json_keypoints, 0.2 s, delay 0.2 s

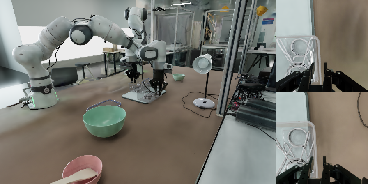R 582 -33 58, 1 -1 -100, 100 -1 1, 28. L 295 65 71, 0 11 -99, -100 1 0, 27. Camera 1078 -961 465, -55 76 -36, 81 58 -1
{"right": {"points": [580.0, -31.7, 178.4, 557.6, -32.6, 58.0, 605.8, -33.2, 58.7]}, "left": {"points": [295.1, 51.5, 189.8, 271.2, 65.3, 70.6, 318.6, 65.0, 70.5]}}

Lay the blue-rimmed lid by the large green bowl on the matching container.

{"right": {"points": [567.8, -49.5, 255.7, 543.3, -49.1, 135.7, 592.2, -49.2, 135.7]}, "left": {"points": [294.7, 55.2, 189.7, 270.6, 69.3, 70.6, 318.3, 69.4, 70.5]}}
